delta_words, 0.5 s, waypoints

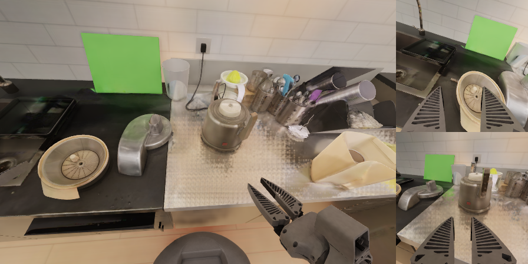R 203 404 148, -34 43 84, 93 0 38, 38. L -468 389 159, -13 53 84, 93 -23 28, 87. Camera 563, 6 76 64, 100 -7 0

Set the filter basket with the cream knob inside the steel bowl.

R up 1 away 1 ccw 1 open 1 L right 14 up 28 near 34 tipnear 3 cw 8 tipleft 13 open 3
